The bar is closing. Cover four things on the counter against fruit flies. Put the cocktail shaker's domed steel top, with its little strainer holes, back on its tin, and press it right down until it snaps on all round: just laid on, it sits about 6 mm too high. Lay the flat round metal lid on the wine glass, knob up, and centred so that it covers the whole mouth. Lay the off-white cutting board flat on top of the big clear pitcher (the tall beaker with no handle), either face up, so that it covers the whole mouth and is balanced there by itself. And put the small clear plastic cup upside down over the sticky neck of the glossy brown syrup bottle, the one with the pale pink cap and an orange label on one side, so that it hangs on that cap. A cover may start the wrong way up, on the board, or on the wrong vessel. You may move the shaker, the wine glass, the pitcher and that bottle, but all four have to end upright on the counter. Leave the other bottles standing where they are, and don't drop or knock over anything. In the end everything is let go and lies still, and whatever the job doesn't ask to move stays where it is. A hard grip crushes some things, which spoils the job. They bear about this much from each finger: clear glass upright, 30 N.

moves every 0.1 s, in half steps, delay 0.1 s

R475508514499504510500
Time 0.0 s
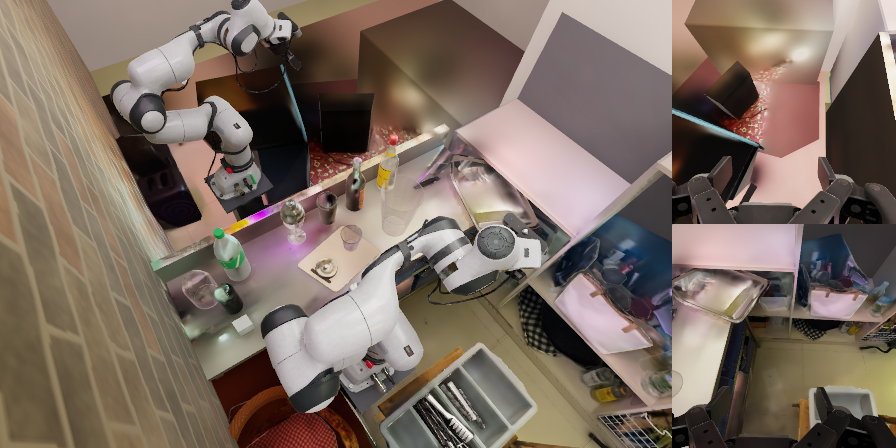C559 R617738363543585529557498418090e482701292 L461740580539587531559502419090e347701479

R448518526500506520500
R424524540500510528500
R434514541502508522500
R428510542502508524500
R422508545502510526500
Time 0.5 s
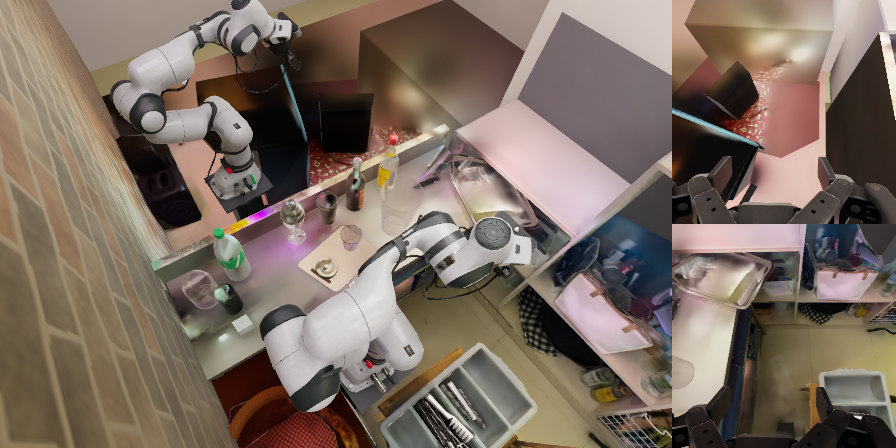C559 R609743367535590525554503416090e482701292 L461740580539587531559502419090e347701479

R412510549503512532500
R430502542502508524500
R428504542502508526500
R424506546502510528500
R413510551501512532500
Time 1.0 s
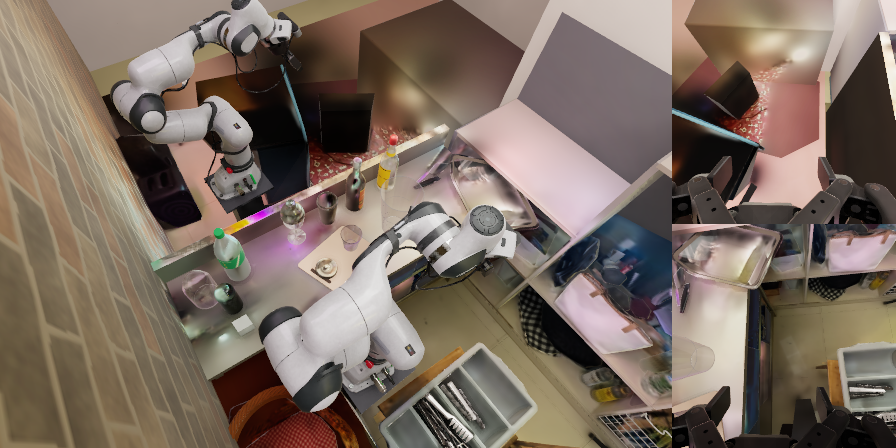C559 R598747372523594524549509414090e482701292 L461740580539587531559502419090e347701479

R432506544500510526500
R432506546500510528468
R427508550499510530468
R415512555499510536469
R434506547498508528487
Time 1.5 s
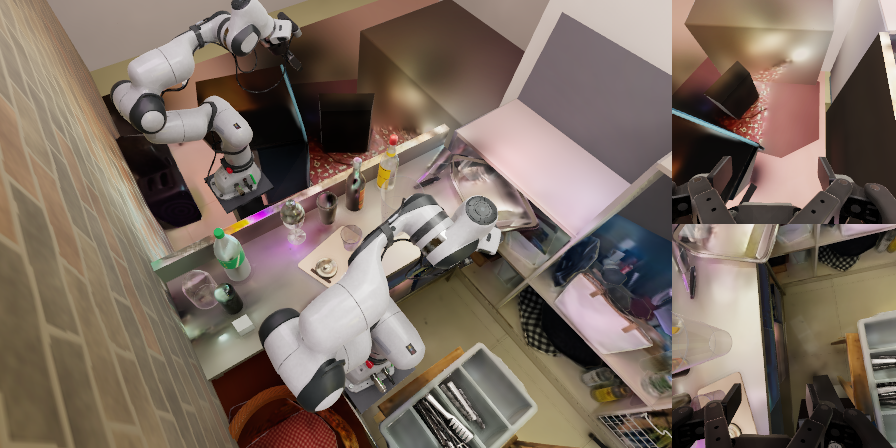C559 R584751379508597522541517410064e483700291 L461740580539587531559502419090e347701479

R432506546496508528500
R425506550497510530500
R413508557497512536500
R432504546498508528500
R432506546496508528500
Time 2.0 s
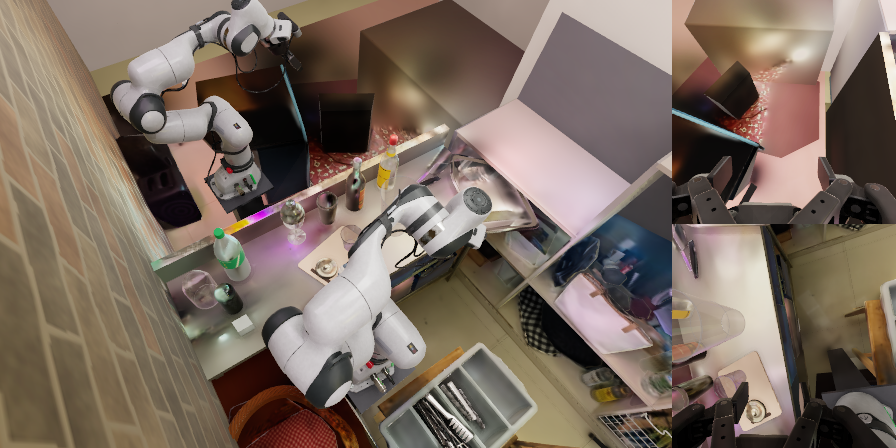C559 R571755386493598521533522408057e486697292 L461740580539587531559502419090e347701479

R425506550495510532500
R413508555495512536500
R430504544496508528500
R430504546495508530500
R423506550495510532500
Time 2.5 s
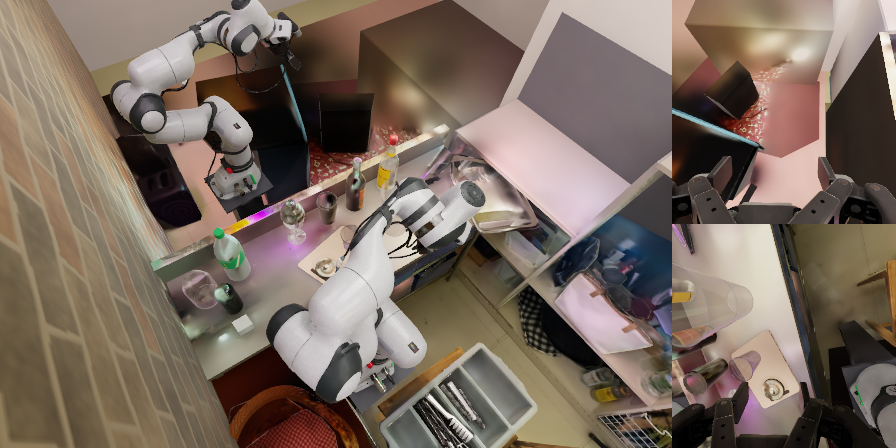C559 R559759392479596519524524406057e490693293 L461740580539587531559502419090e347701479

R411508555495512536500
R430504544496508528500
R428506544495508530500
R422508547495510532500
R411510553495512536500
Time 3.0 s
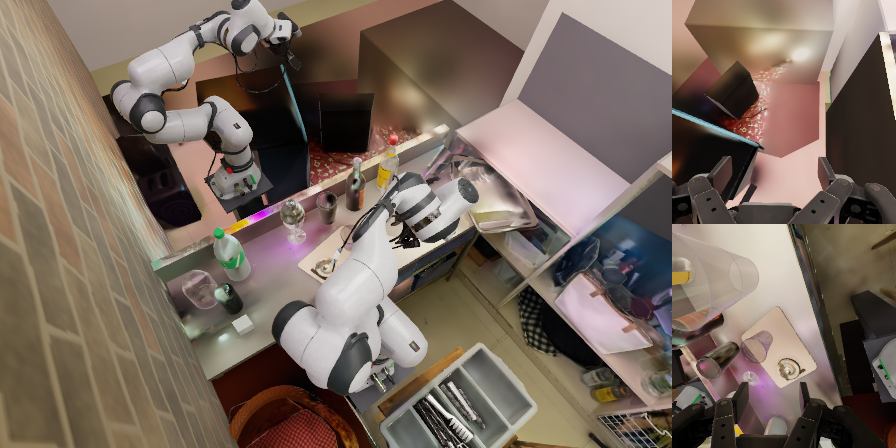C559 R547762399465592519515525404057e494689295 L461740580539587531559502419090e347701479

R428508542494508528500
R426512540493508530500
R422514545495510532500
R411516551495512534500
R432514540496510528500
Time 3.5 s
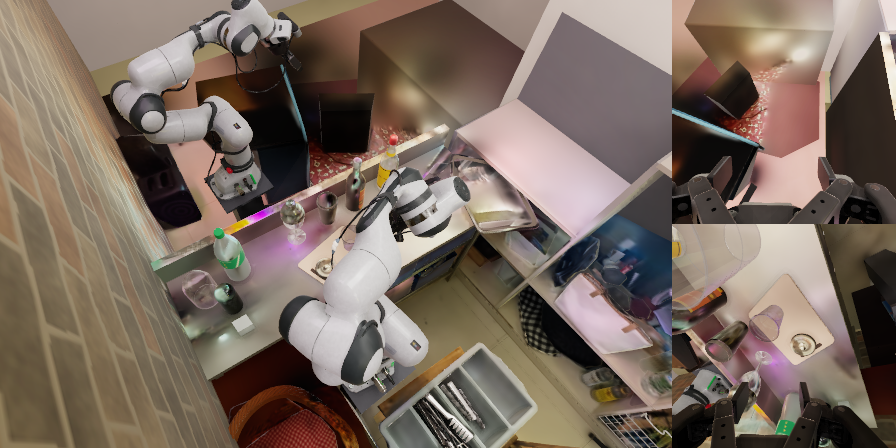C559 R534764406450585518506524403057e498686298 L461740580539587531559502419090e347701479

R432518542496512526500
R428518548495514530500
R417520553495514532500
R434518543496510526500
R434520543496510526500
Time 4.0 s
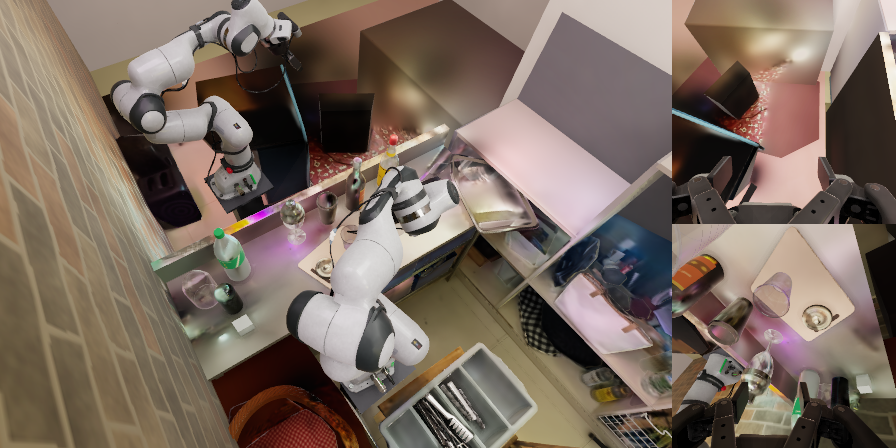C559 R520767413438576519497522402057e503682301 L461740580539587531559502419090e347701479

R428518548495514530500
R417520553495516534500
R434518541494512526500
R434518541494512526500
R428514546494514528500
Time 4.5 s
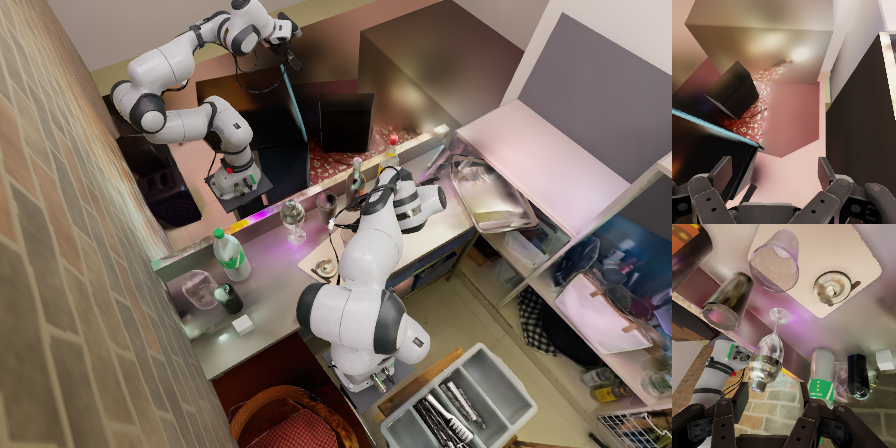C559 R508771420427565521488518402057e509678306 L461740580539587531559502419090e347701479

R417514553493516532500
R434514541494512524500
R432516540492512525500
R430514544492514527500
R423512550491514529500
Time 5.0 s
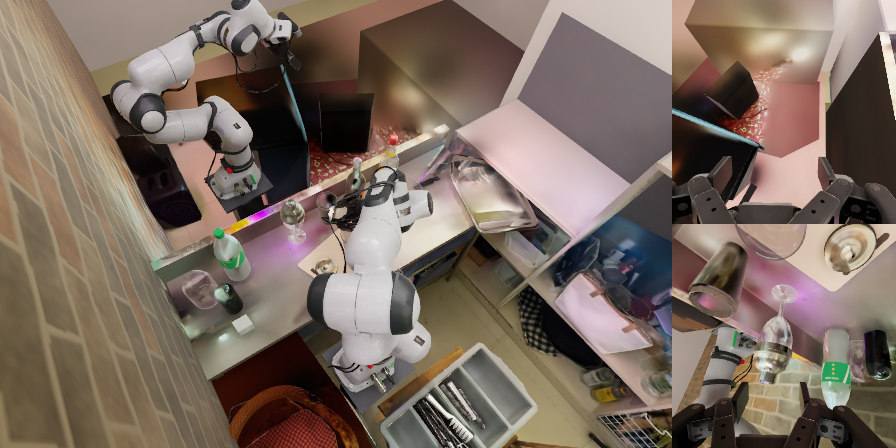C559 R496773426419554524479513403057e514676313 L461740580539587531559502419090e347701479

R436510543494512524500
R442508541494510522500
R450502542496510520500
R454500542498508518500
R459500539499508516500
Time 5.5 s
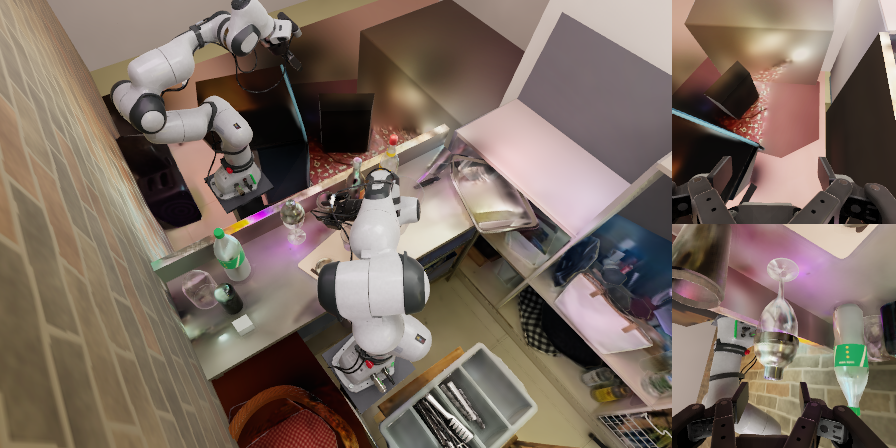C559 R485776431414544527472505404057e519674319 L461740580539587531559502419090e347701479

R463500535499506514500
R469500531501506510500
R471500530501504510500
R474500528503504508500
R474498528503504508500
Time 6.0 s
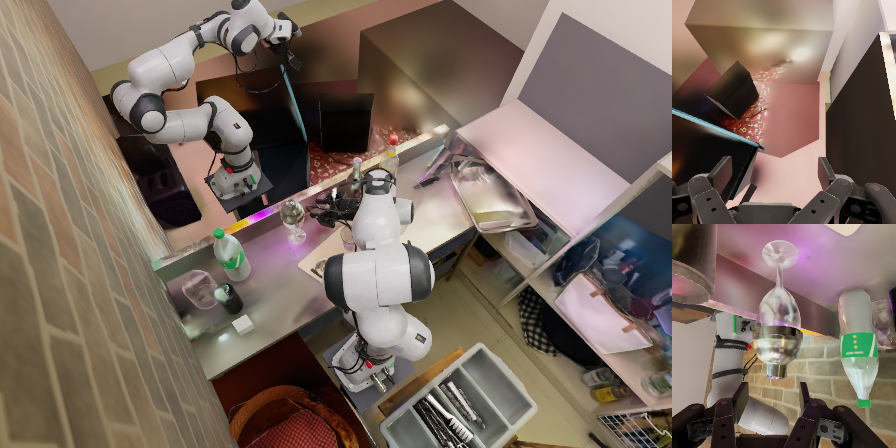C559 R480776434412538528469500405057e522673324 L461740580539587531559502419090e347701479

R476500528503506508500
R480500524503504506500
R484498521504504504500
R488498519
R492496519
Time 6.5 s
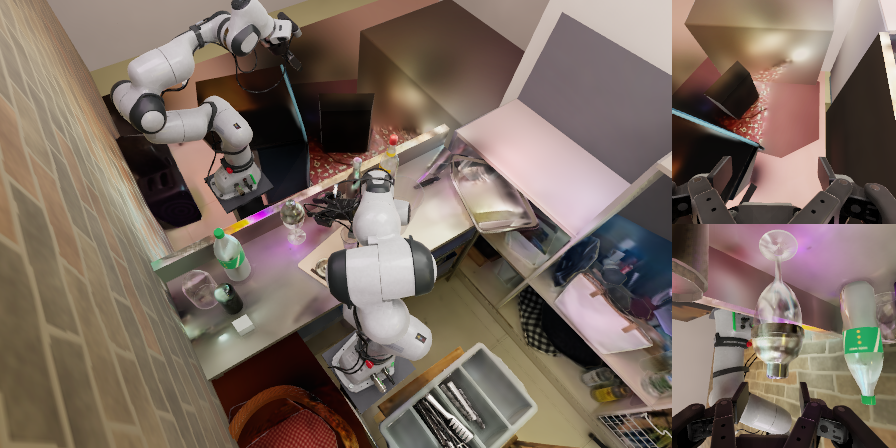C559 R477777435411535529468498405057e523673327 L461740580539587531559502419090e347701479

R492496519
R492496519
R493498515
R493500509
R497502506
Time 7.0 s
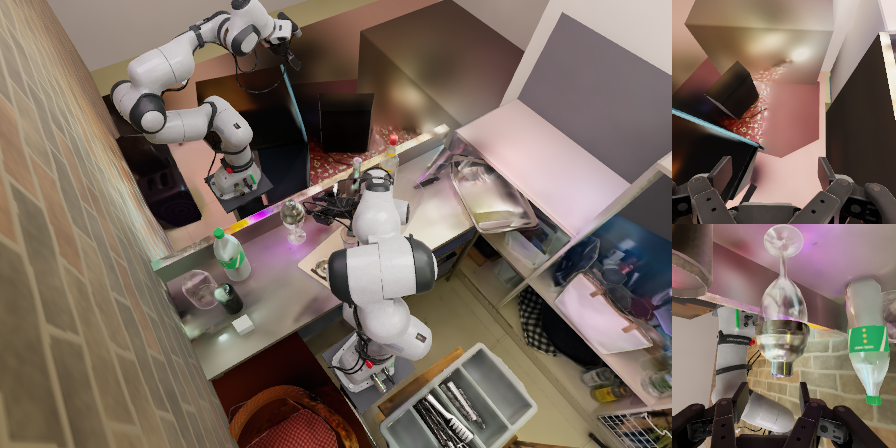C559 R477776437411535531467499406057e524673327 L461740580539587531559502419090e347701479

R500500502
hold
hold
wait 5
R480500498
R458500498
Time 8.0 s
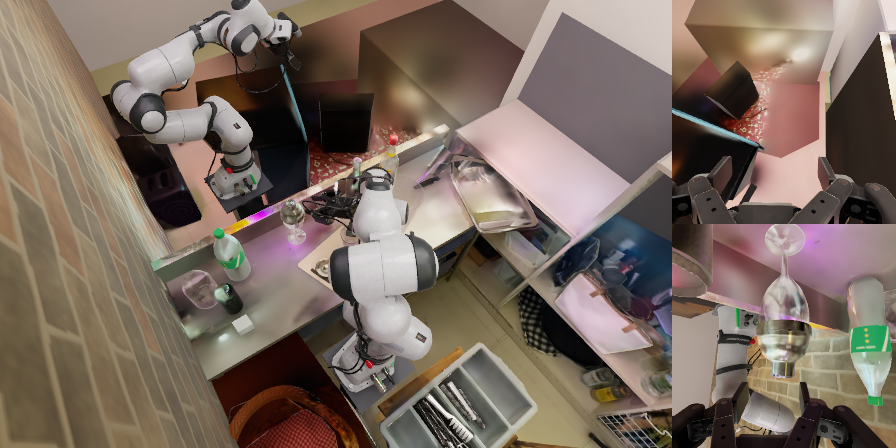C559 R476777438411534531467500406057e524673328 L461740580539587531559502419090e347701479

R446506501
R442514503
R447516508
R455518514
R458520517
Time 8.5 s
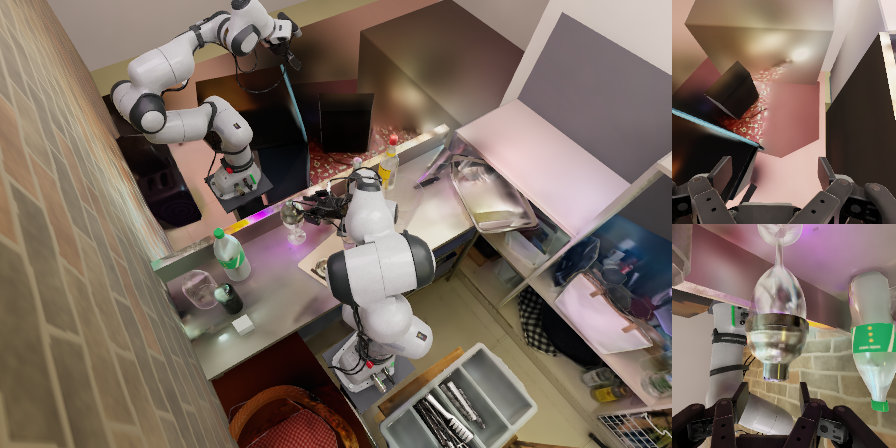C559 R467777438412535532466500406057e523673329 L461740580539587531559502419090e347701479

R464520519
R468518517
R477514514
R479512512
R481510510
